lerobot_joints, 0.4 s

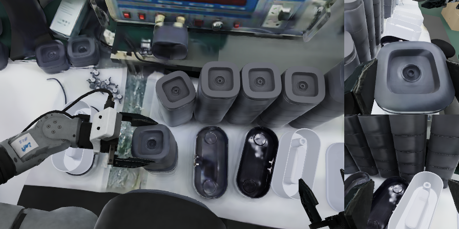R joints 16 -15 -70 -40 23 48 80, 166 -273 178, 88 39 -28, 39 -92 -6, 80. L joints -30 107 -53 -36 -77 -20 -41, 178 64 192, 10 -97 -23, -98 -14 16, 71. Camera 105 10 708, 25 4 -97, 18 -98 0
{"right_j1.pos": 16.4, "right_j2.pos": -14.6, "right_j3.pos": -69.9, "right_j4.pos": -40.4, "right_j5.pos": 23.2, "right_j6.pos": 47.9, "right_j7.pos": 79.9, "right_grip.pos": 100, "left_j1.pos": -30.0, "left_j2.pos": 107.2, "left_j3.pos": -53.3, "left_j4.pos": -35.6, "left_j5.pos": -76.9, "left_j6.pos": -19.8, "left_j7.pos": -41.2, "left_grip.pos": 89}

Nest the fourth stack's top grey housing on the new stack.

{"right_j1.pos": 16.4, "right_j2.pos": -14.6, "right_j3.pos": -69.9, "right_j4.pos": -40.4, "right_j5.pos": 23.2, "right_j6.pos": 47.9, "right_j7.pos": 79.9, "right_grip.pos": 100, "left_j1.pos": -29.1, "left_j2.pos": 105.3, "left_j3.pos": -54.0, "left_j4.pos": -35.7, "left_j5.pos": -74.6, "left_j6.pos": -19.9, "left_j7.pos": -39.5, "left_grip.pos": 75}
